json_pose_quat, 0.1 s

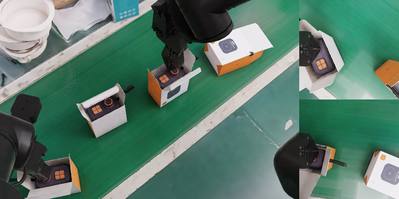R 495 -122 116, 3 -1 -100, -99 -12 -3, 0. L 454 314 115, 1 0 -100, -79 -61 -1, 0. Camera 120 254 954, 35 -28 -89, -62 -78 0
{"right": {"position": [0.495, -0.122, 0.116], "rotation": [0.007, -0.748, 0.663, -0.016], "gripper": 0.000}, "left": {"position": [0.454, 0.314, 0.115], "rotation": [0.002, -0.896, 0.443, -0.002], "gripper": 0.000}}

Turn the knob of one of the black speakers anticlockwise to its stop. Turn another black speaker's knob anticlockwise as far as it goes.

{"right": {"position": [0.485, -0.122, 0.115], "rotation": [0.002, -0.857, 0.516, 0.002]}, "left": {"position": [0.452, 0.314, 0.112], "rotation": [0.000, -0.956, 0.293, 0.002]}}
